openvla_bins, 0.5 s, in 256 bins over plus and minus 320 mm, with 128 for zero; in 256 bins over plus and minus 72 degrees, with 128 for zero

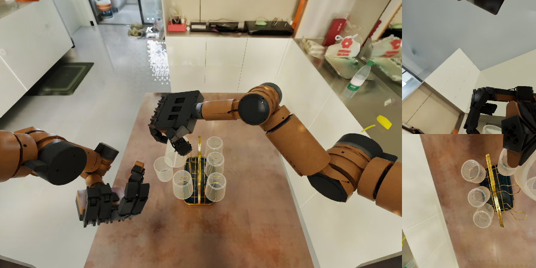R -77 33 658, 27 67 69, 50 51 -70, 44, tips -88 -61 159, -118 -138 142, -78 -140 148, -38 -91 42, -19 -109 36. L -186 103 533, 44 -90 -1, 5 4 -100, 106, tips -93 61 159, -145 173 147, -121 195 146, -37 90 42, -19 109 34. Base. Head 0 49. Camera 799, 2 -67 -74

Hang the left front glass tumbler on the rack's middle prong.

135 131 143 139 141 115 68 128 128 128 128 128 128 128 128 128 128 128 128 128 128 128 128 128 128 128 128 128 179 128 128 128 128 128 128 128 128 128 128 128 128 128 128 128 128 128 128 128 128
